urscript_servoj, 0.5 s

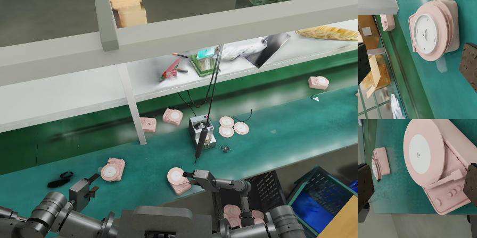R joints 84 -112 -87 -112 54 77 24, 309 -82 98, 26 80 -55, -18 -51 -84, 75. L joints 114 22 -22 -135 81 59 -42, 243 412 143, 79 -27 -55, -52 18 -84, 77. Camera -98 -49 1263, 57 3 -82, 6 -100 0
servoj([1.4600, -1.9602, -1.5097, -1.9529, 0.9473, 1.3356, 0.4152]) # right
rq_move(9) # right
servoj([1.9825, 0.3806, -0.3907, -2.3558, 1.4078, 1.0229, -0.7253]) # left
rq_move(4) # left

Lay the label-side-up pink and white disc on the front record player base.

servoj([1.4567, -1.9428, -1.4751, -2.0252, 0.9696, 1.3941, 0.4570]) # right
rq_move(0) # right
rq_move(1) # left
